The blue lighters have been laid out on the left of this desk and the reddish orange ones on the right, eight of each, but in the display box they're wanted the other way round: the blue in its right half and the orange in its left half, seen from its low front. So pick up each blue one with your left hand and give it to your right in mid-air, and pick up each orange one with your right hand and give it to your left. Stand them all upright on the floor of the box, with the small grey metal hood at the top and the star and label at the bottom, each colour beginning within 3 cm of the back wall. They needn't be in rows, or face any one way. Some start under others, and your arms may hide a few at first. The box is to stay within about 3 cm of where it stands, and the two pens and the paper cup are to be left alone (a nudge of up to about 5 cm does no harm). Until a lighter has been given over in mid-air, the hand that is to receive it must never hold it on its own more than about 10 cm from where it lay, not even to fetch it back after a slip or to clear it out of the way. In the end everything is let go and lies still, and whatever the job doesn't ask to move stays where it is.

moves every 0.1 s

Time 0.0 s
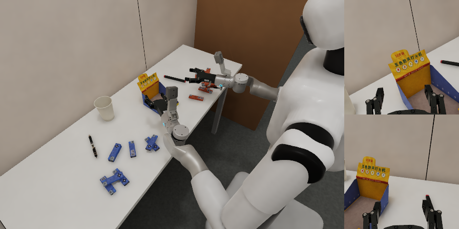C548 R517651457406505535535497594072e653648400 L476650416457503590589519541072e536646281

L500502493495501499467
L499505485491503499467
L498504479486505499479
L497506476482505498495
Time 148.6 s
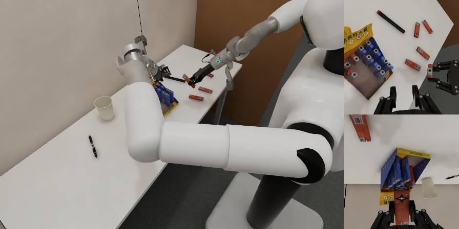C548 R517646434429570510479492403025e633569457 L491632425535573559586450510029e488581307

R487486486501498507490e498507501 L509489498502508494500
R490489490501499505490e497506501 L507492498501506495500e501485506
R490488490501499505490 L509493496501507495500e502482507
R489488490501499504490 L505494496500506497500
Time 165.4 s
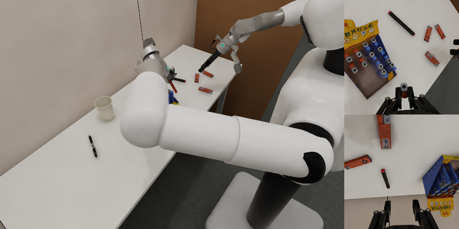C548 R537649467447583516458490410039e647570455 L494637426515578561588462527011e488567306

R517519531497505491500 L494503498499490507490e498506494
R517519531497505492500e494506502 L492504497499490508490e498510495
R518519531497506492500e493507502 L496504498499490506490
R515516531496506492500 L496504498498490506490
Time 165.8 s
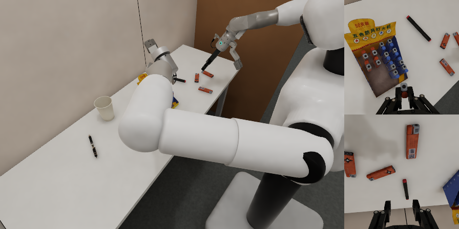C548 R543656479458589515450491414039e644571456 L490639425496580560587472542012e488569305

R514514530496506492500 L495504498498490507490
R515514531497506492500 L495503498499491507490e499514503
R517517531497506492500 L494504498499491507490e498519504
R518519531497506492500 L495505499499490506490
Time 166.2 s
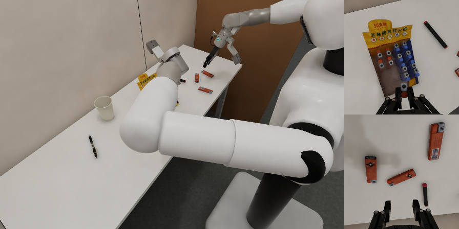C548 R548660492468594514442493419039e638571457 L487640424479580557582483555012e488573307

R517519529498505492500 L496505499499490506490
R512513518499503494500 L500503500499495504490e500514506
R511512514498504494500 L498504498498495504490e500518506
R511513514497504493500 L496504499499492504490
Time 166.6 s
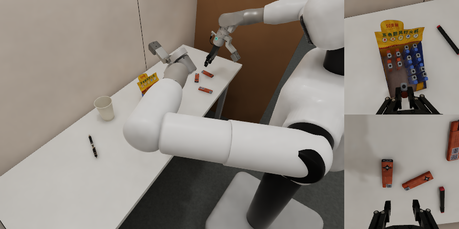C548 R551664499476596513438495422039e632572457 L485641423466579552576490564012e488577310

R511512512498503494500 L499503500500494503490
R509512509498503494500 L498503500499494504490
R509512508498504494500 L495504498499493505490e502512509
R507511507498504495500 L497504499499495504490e502513508
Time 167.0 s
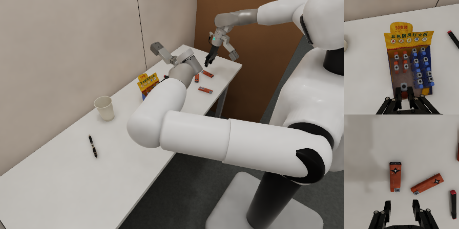C548 R553667503483598511434497425039e625574457 L483643423457577547571496571012e489579314

R508511505499503495500e484498498 L498504499499495503490
R506512502499502495500e484498497 L495503500500495503490
R506509503500502495500 L495504499500496503490
R505509502499502497500 L494505498499497502490
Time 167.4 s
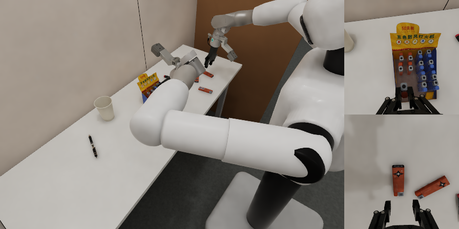C548 R554670504488599510431499428039e620574456 L482644423451575544566499575012e490581316

R506511501499501497500 L494505498499498501490
R505509500 L495503498
R505505499 L498502499
R505503500
